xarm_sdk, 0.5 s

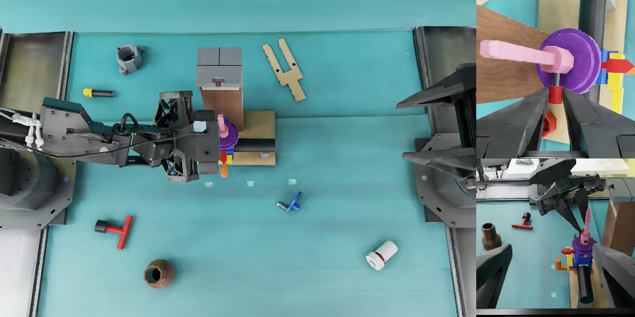R -1 -213 346, 1 99 -17, 100 -1 -1, 61. L 68 67 151, 36 -51 -78, -91 -4 -40, 10. Camera -158 -3 784, 26 2 -96, 0 -100 -2
right.set_servo_cartesian([-1.5, -213.2, 346.3, -175.8, -80.1, 85.3])
right.set_gripper_position(773)
left.set_servo_cartesian([67.5, 66.8, 151.2, -152.7, -29.1, -101.4])
left.set_gripper_position(123)

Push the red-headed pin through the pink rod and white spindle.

right.set_servo_cartesian([-1.6, -213.3, 346.1, -176.3, -80.1, 85.9])
right.set_gripper_position(762)
left.set_servo_cartesian([67.3, 62.2, 151.2, -151.2, -29.7, -102.7])
left.set_gripper_position(0)
